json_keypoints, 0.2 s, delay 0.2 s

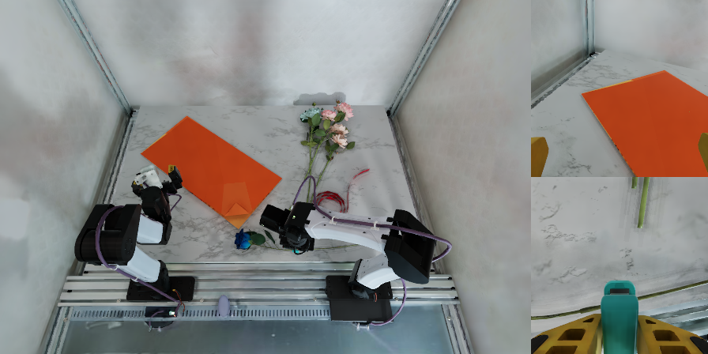R 125 -114 73, 12 -9 -99, -18 -98 7, 20. L 353 353 124, 94 30 -16, 32 -94 13, 93. Camera -162 -8 967, 51 -1 -86, -1 -100 1
{"right": {"points": [110.7, -103.2, 191.4, 129.0, -95.1, 71.4, 122.0, -133.9, 74.3]}, "left": {"points": [240.2, 316.1, 142.7, 371.3, 299.6, 131.0, 334.7, 405.5, 116.8]}}

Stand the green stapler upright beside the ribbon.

{"right": {"points": [149.3, -138.8, 202.2, 170.0, -133.5, 83.6, 166.3, -153.6, 83.9]}, "left": {"points": [240.3, 316.1, 142.8, 371.4, 299.6, 131.2, 334.7, 405.5, 117.0]}}
